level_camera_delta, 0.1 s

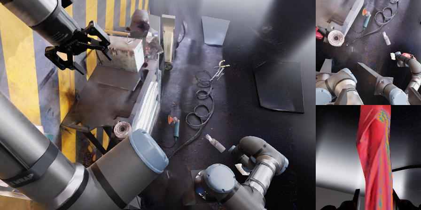R 944 1427 473, 75 56 35, -52 16 84, 45. L -179 320 358, 32 94 13, 91 -34 25, 87. Camera 1850, -2 82 57, 100 2 0

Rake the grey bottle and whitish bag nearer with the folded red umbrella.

R499503493500501500461 L500500500
